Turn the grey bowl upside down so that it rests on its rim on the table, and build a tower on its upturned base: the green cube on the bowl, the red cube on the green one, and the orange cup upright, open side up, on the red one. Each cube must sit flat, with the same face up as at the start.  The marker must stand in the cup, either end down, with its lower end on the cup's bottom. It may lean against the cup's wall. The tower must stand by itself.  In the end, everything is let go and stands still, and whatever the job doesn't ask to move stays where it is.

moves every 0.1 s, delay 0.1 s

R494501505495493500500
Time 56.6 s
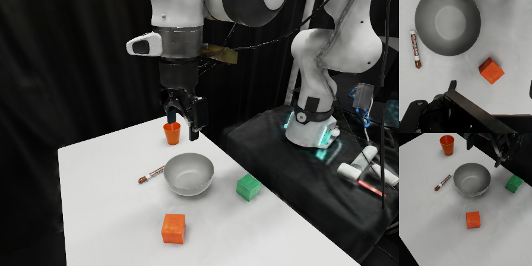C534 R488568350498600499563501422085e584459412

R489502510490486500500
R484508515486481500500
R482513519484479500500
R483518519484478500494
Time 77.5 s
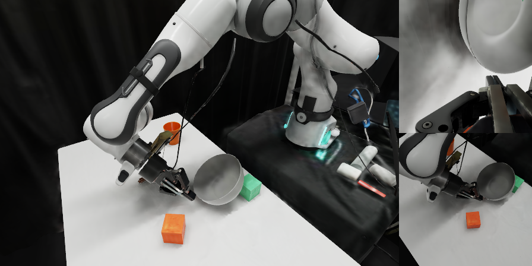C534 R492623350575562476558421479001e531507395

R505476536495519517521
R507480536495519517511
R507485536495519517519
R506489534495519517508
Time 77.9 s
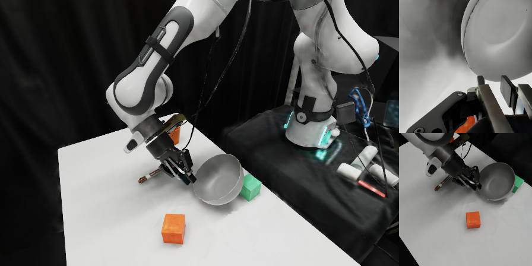C534 R491618361558573464566432469024e540489401

R505492523496514513507
R503493520496512512500
R499494517496511512500
R495495516496511512500
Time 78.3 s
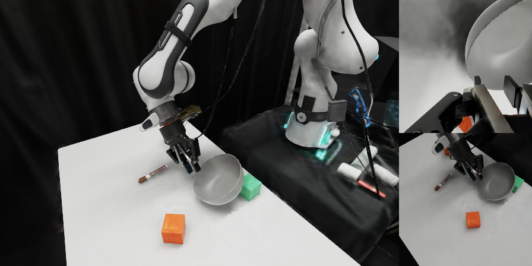C534 R493617369543579456570440461031e549478406

R495495513496509509500
R495495511496508508500
R493496509496507508500
R493498508496507508500
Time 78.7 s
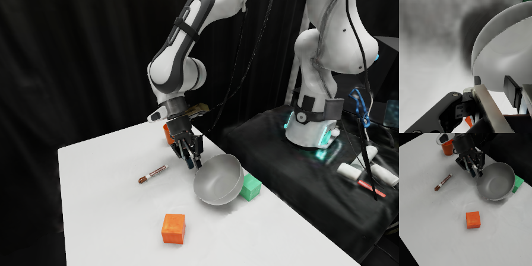C534 R494617374533581452571445455031e553474409

R493498508496507508500
R493498508497507508500
R492497508497507508500
R492496505497506507500
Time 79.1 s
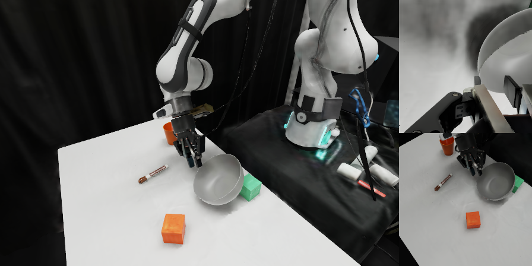C534 R494619377525583450571449452031e554472410

R492494503497504506500
R491493500497503504500
R490493499497502504500
R489493498497502504500
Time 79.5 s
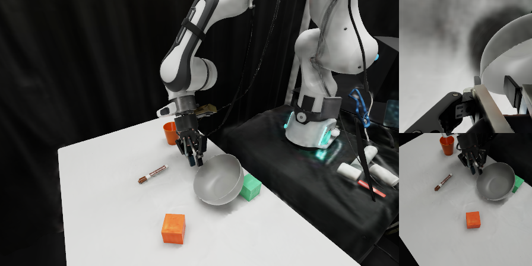C534 R495619378522583449571451450031e556471411

R489494498497502503500
R492495499497501503500
R494496500
R496498500
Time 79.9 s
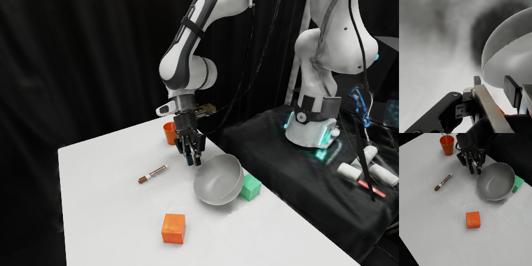C534 R493618378519583447572452450031e556471411

hold
hold
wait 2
R503510495
R505518491
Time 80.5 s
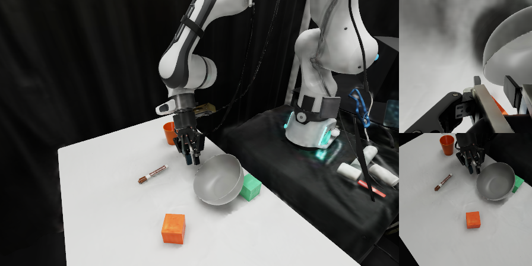C534 R492618378518582446572452450031e556471411

R506521491499500499500
R507526491
R506528493
R504527494
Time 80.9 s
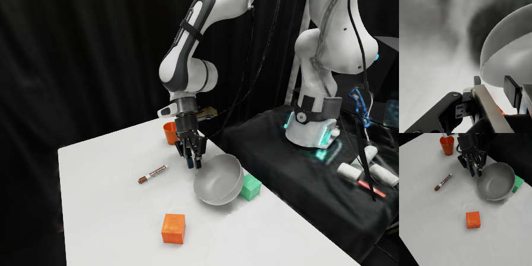C534 R494620375518581444572450451031e555472410

R503524495
R501521496
R500519496
R499518496
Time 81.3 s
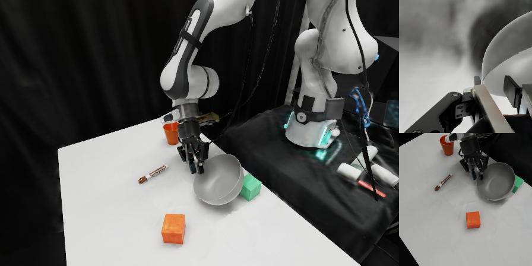C534 R496624374518581444572450451031e553474409

R499518496
R499517497
R498516498
R498515498
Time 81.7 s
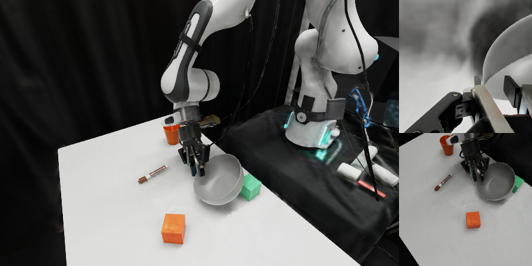C534 R496626373518581444572450451031e552475408

R497513498
R496512498
R496511499
R496511499
R496511499502500500469
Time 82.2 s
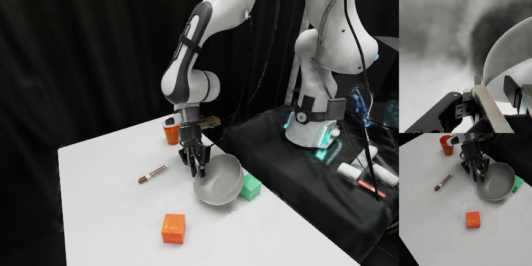C534 R497627373518581444572450451031e551475408

R496510498501500500469
R497508498501500500471
R497505499500500500486
R499502500500500500495
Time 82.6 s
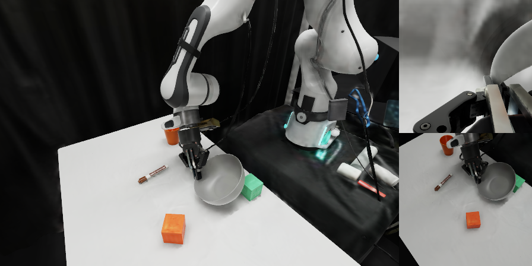C534 R496629373518582445572451451006e550476407

R500501500500500500495
R500501500500500500495
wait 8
R497496503
R493492505
R488484508
R483477511
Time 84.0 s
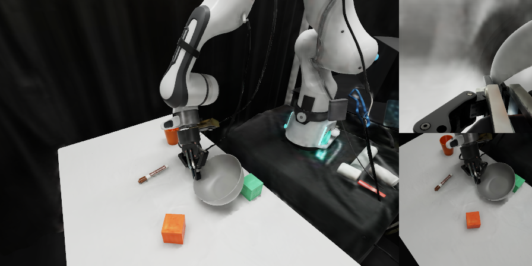C534 R495629373518582445572451451006e550477407

R485470508506496502495
R490465503511492503495
R497460494516490505495
R501457487520488508495
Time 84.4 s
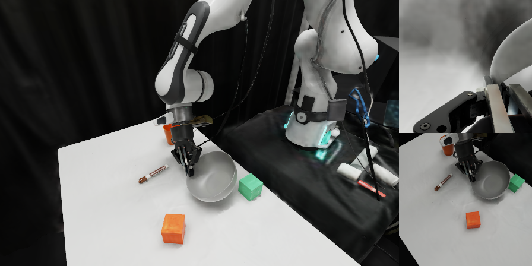C534 R489627375517585451576457451006e551476407

R505456482521488510495
R509457482522487511495
R513461484522488511495
R514464486521488511495
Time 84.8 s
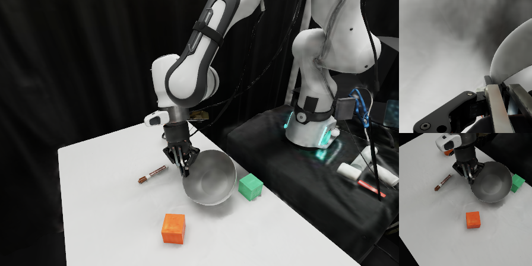C534 R486619367513595472587476456006e558472402

R514467486521488511495
R513469486521488511495
R512470485521489511495
R511471484520489511495
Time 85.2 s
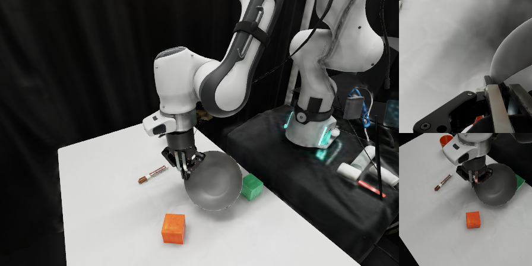C534 R488614359504600496594495467006e565469397

R510471482520489512495
R508471481521488512495
R507472481522489512495
R505473481523489512495
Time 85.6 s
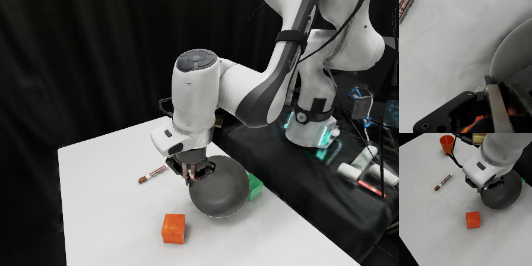C534 R492610350491598515598511482006e570468392

R502475481523489512495
R499478481523489513495
R497481480524489514495
R495482480524489515495
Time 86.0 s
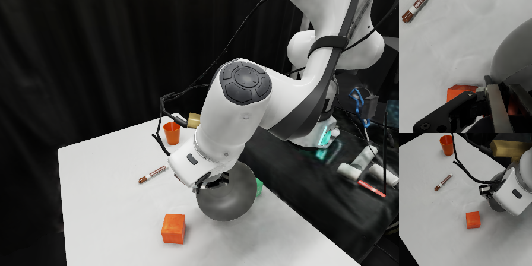C534 R496606340479592532597523500006e575470385

R495482479524489516495
R494482478524489517495
R495481477523488517495
R495480476523488518495
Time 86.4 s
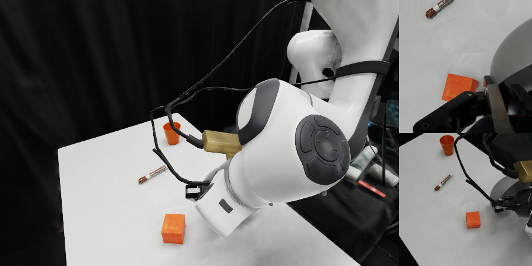C534 R499605332463580547593531520006e578475375

R494479477522488518495
R494478477522488518495
R494479477522487519495
R494479477522487519495
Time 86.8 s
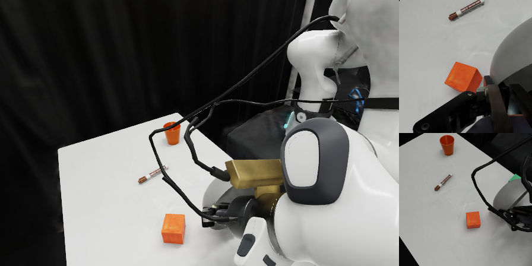C534 R503606324447564556585534541006e583483364

R494482478522487519495
R494484478522487519495
R494487478522486519495
R494489478522485519495
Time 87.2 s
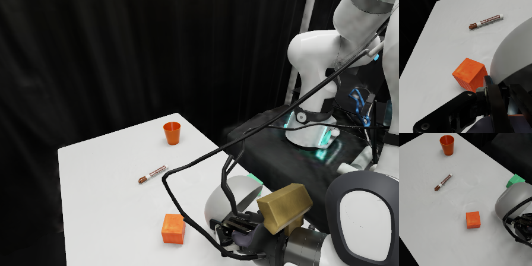C534 R506608318433544559574533559006e589493354

R495491479522485519495
R495492479522485518495
R495494480522484518495
R495493481520485518495
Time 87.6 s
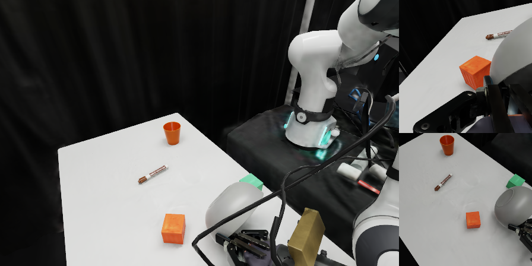C534 R509614314420523555560526576006e595506347

R493487484515488516495
R491485486510492513495
R488482486505494510495
R487482488502496508495
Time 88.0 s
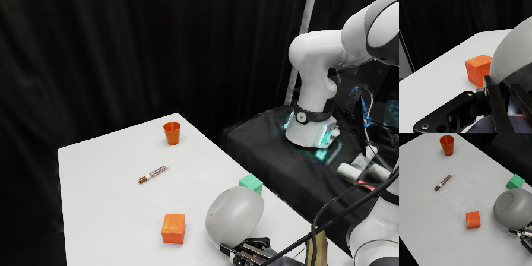C534 R511620312413507549550518585006e599518342

R486483489500496507495
R486483490499497507495
R487485490499497506495
R487487491499497506495
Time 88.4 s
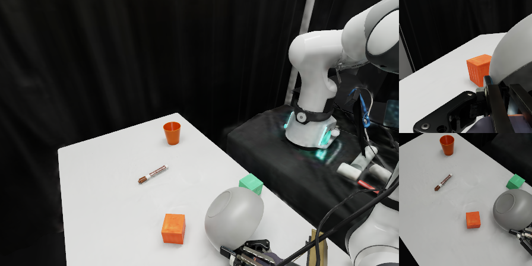C534 R511621311413505549549517586005e600520342

R487489491498497506495
R487490492498497506495
R487489492498497506495
R487489492497497505495
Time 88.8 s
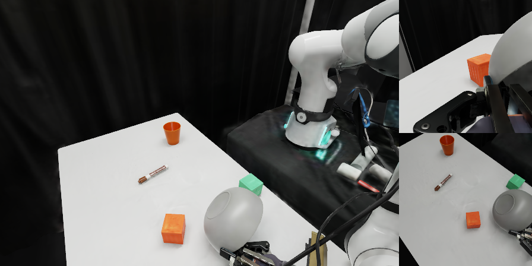C534 R511622311413504549549516586005e600522341

R488488493497497505496
R488488493497497505495
R488488493497497505496
R488488493497497505496
R488489493497497505496
R491489494498498504496
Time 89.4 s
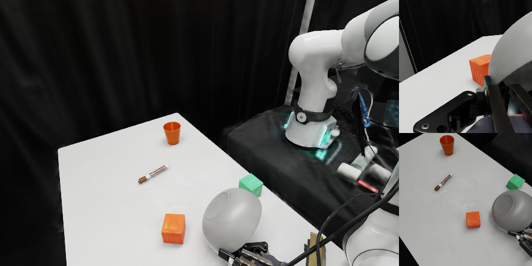C534 R509622310412503548547518586005e600522341

R495490496
R499491498
R501493499
R502494500
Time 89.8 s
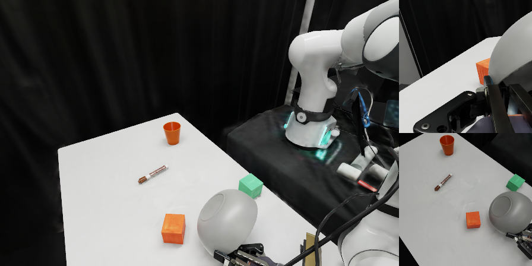C534 R507620309411502546546521587005e599523341

R502495501
R503495502
R503495502
R503495502
R502496501
R502497501
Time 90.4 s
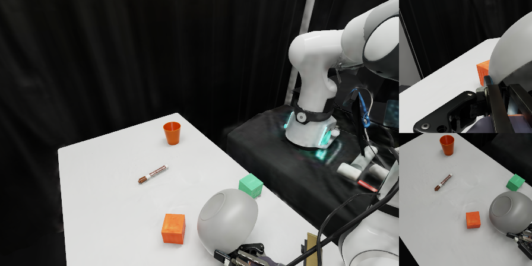C534 R507620309411501546545521587005e599523341

R501499502
R501500503
R501500503
R501500503
R501500502
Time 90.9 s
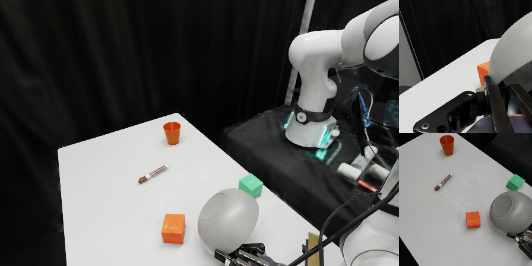C534 R507619309411501546545521587005e599522341

hold
hold
hold
hold
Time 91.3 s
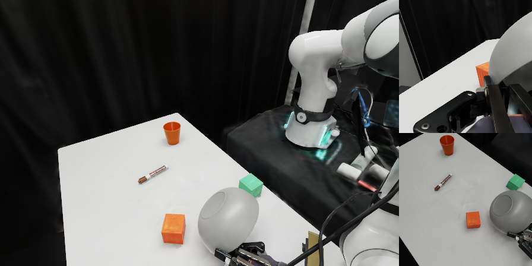C534 R508619309411501546546521587005e599522341

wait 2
R500506500
R500510500
R499510500
R498509500
R497508500
R497508500
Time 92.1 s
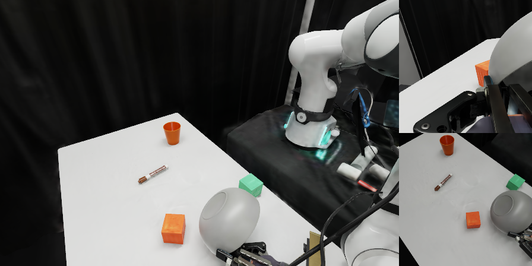C534 R508619309411501546546520587005e599522341

R497508500500500500514
R497507500500500500507
R497507499499500500507
R497505498
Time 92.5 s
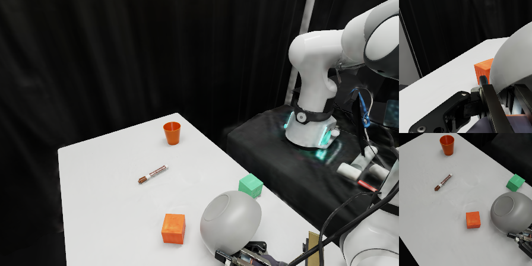C534 R508620310411501546546520587014e599522341

R498504497
R498502496
R499501496
R500500498
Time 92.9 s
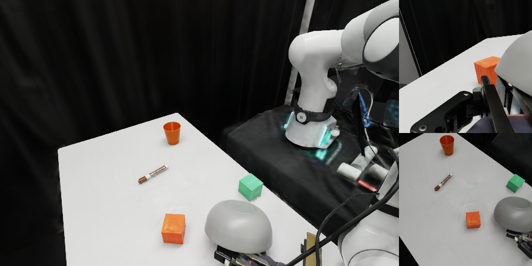C534 R508621310411501546546520587012e599523341

hold
hold
hold
R498501499495502501500
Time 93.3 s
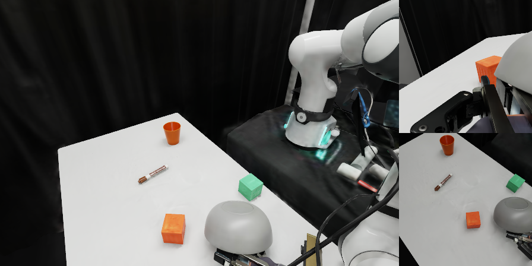C534 R508621309411501546545520587012e599524341

R496502498491504502500
R495503498487505503500
R494504498486507503500
R495505499485507503500
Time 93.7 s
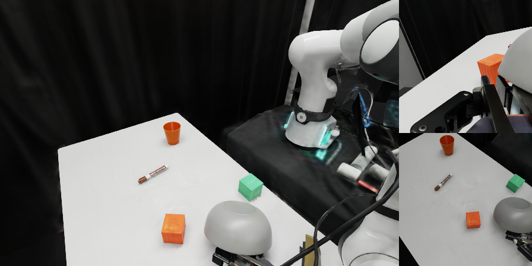C534 R506621308412503548546529584012e598524341

R496506498485507502500
R500510499485507498500
R504513500486507495500
R507514501486507492507
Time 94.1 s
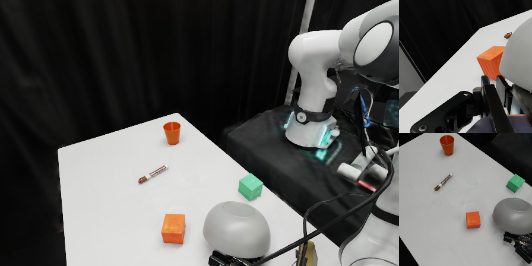C534 R505623307415509551550542576012e595525341

R509514502486507490507
R511512501488509488513
R513510500489511487507
R515508497491510486512
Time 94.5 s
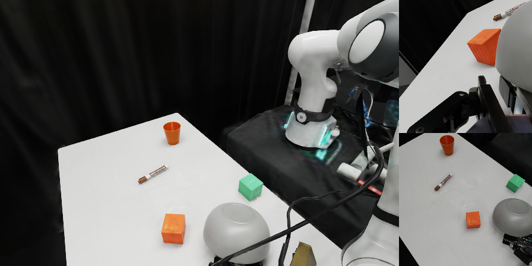C534 R506628306419522554557546567023e593524341

R515507494492509484506
R516506492493507483510
R517505490493505482505
R517504490493504482510
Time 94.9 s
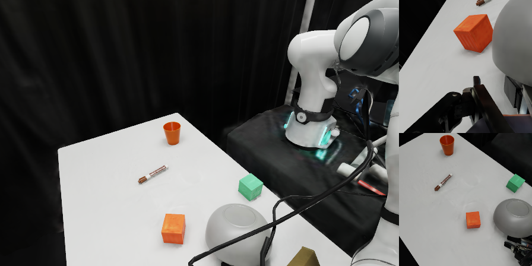C534 R508632303427536557568545558034e589521342

R517503490494504482505
R516501490495503484507
R515501490496503486500
R513500489498502490500
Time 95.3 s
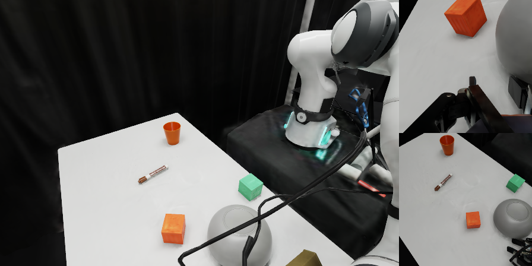C534 R511634300434550557575539553043e586518344

R512500488499501492500
R511500486500500494500
R511500484501500495500
R511501481501501496500
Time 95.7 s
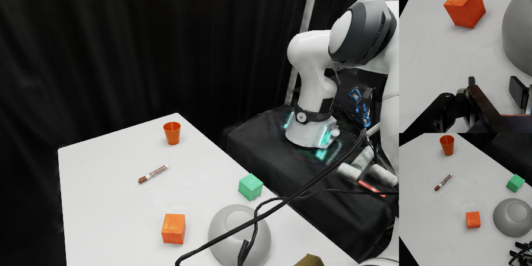C534 R513633296437554555577537552044e585518344

R511502480502501496500
R511502475503501497500
R511501470503501497500
R512490468502503497500
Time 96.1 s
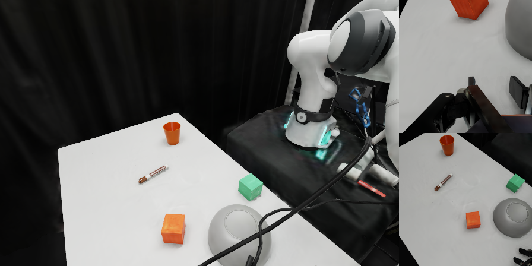C534 R514633289437555555577537552044e585522343

R513480468500504497500
R515465481495510496500
R518454494490515495500
R521452517487518494500
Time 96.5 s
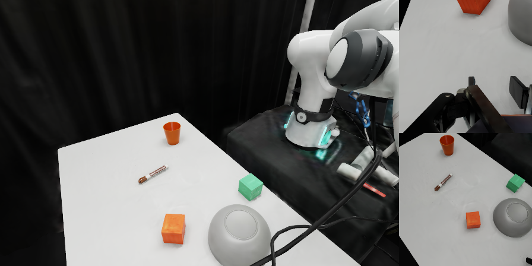C534 R516627281440558556580538547044e585526342

R523453536484521494500
R525461552485521494510
R528469560485519494510
R528478556488515494508
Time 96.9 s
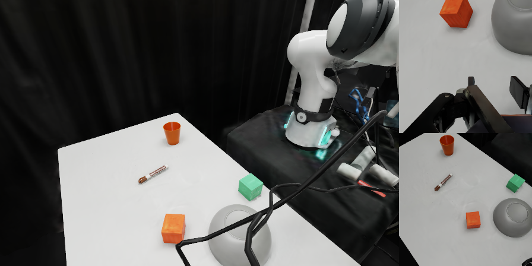C534 R518616285452568556588542524050e583512347

R530484557488515494509
R531487558487515495509
R529489552488513495508
R529489554487514495509
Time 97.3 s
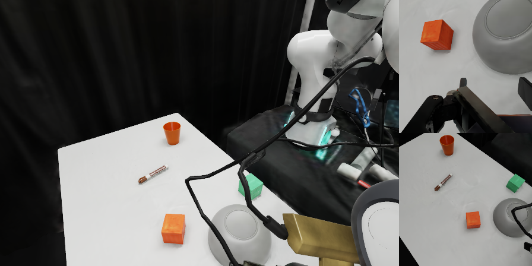C534 R521611298463576554591541505063e581494356

R529489556486515495509
R527490551487514495509
R527490554487514495509
R527490555486515495509
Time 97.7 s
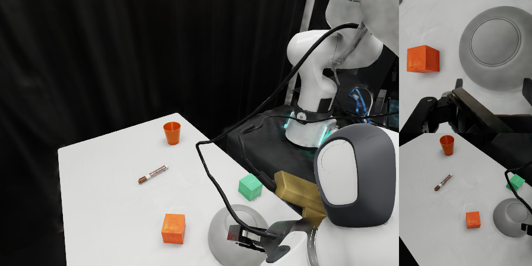C534 R524610310472583548591539487072e580482366

R526491550488513496508
R526492553487514496504
R526493554486515496500
R525494549487514496500
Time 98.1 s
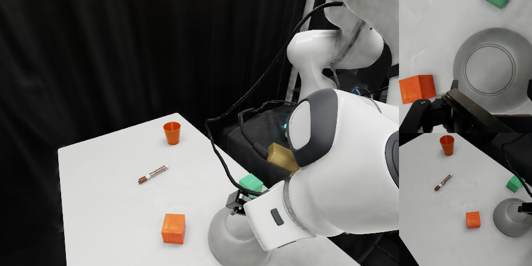C534 R527609323480589542589534470083e580473377

R525494551486514497500
R526495552486515497500
R526496547487513497500
R526497549486514496500
